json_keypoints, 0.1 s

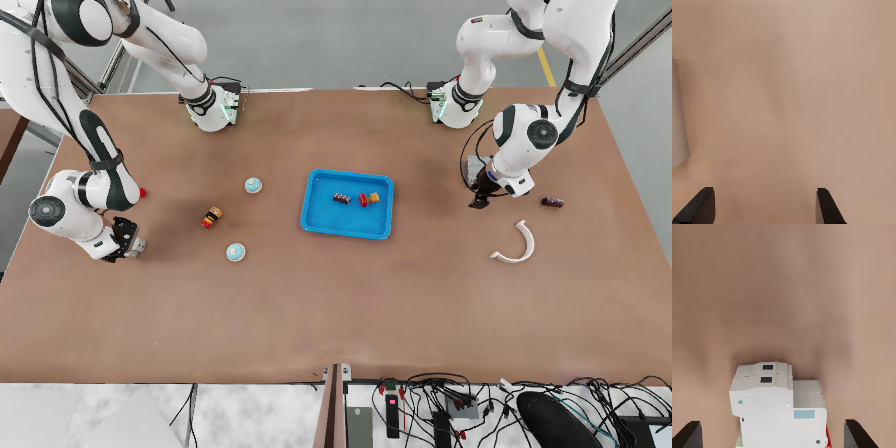R 582 -729 61, -3 -24 -97, 99 -12 0, 88. L 419 504 91, -1 3 -100, 97 -24 -2, 67. Camera 816 24 948, -33 -1 -94, 0 100 -1
{"right": {"points": [585.3, -699.8, 177.9, 528.3, -722.3, 61.5, 635.1, -735.2, 61.5]}, "left": {"points": [420.5, 500.7, 211.3, 461.8, 493.7, 90.7, 377.0, 514.4, 92.1]}}

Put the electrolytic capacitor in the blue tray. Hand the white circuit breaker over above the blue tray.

{"right": {"points": [584.3, -701.8, 173.4, 527.9, -727.8, 57.5, 635.1, -737.9, 57.6]}, "left": {"points": [406.9, 595.4, 217.2, 449.1, 586.0, 97.2, 364.5, 605.1, 97.2]}}
